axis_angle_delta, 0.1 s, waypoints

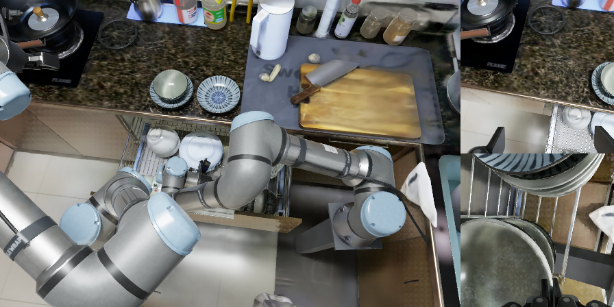R 173 -24 -151, -18 -94 -30, 12 -32 94, 7. L 372 489 415, 47 2 -88, 2 -100 -1, 88. Camera -141 21 1050, 37 -2 -93, -4 -100 1

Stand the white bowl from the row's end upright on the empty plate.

right position: 1.2 -1.1 6.6; rotation: 0.99 -0.14 0.00 22.2; gripper: 0.0
left gripper: 8.8
